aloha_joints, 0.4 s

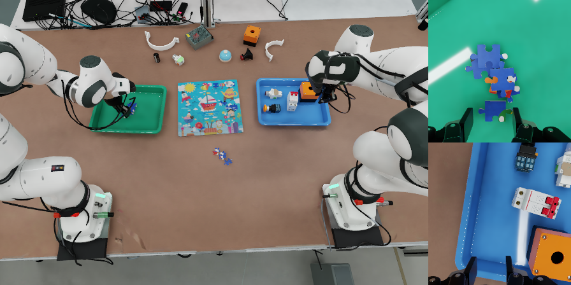R joints -36 -24 52 -157 30 137 -107, 370 -449 152, 0 0 -100, 99 14 0, 36. L joints 6 15 -17 -150 18 164 10, 414 427 23, 0 0 -100, -61 -79 0, 49. Camera -233 9 1076, 41 0 -91, -4 -100 -1
[0.096, 0.258, -0.291, -2.619, 0.310, 2.857, 0.178, 0.54, -0.636, -0.420, 0.909, -2.742, 0.517, 2.398, -1.869, 0.40]

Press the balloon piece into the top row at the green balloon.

[0.084, 0.275, -0.282, -2.616, 0.330, 2.868, 0.171, 0.54, -0.636, -0.420, 0.909, -2.742, 0.517, 2.398, -1.869, 0.40]
